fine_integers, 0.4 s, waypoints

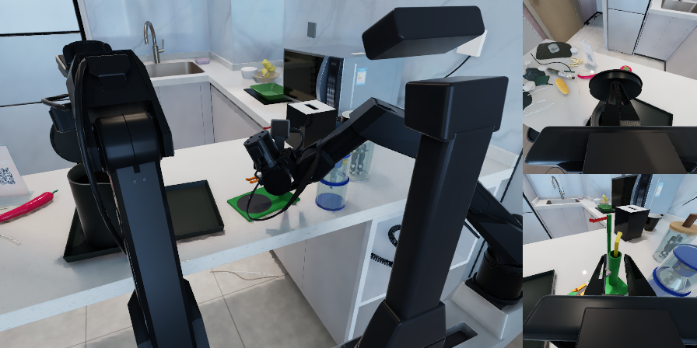R 419 -18 160, 88 -46 -10, -46 -89 0, 28. L 489 421 288, 87 34 -37, 37 -93 0, 0. Camera -278 333 533, 80 -34 -49, -39 -92 0
41914,-1754,15993,20587,-5086,18590,2789,48910,42053,28823,-23981,-4558,-16285,0

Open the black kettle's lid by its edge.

41914,-1756,15995,20584,-5089,18591,2774,46229,40871,27446,-24873,-4613,-15232,2100
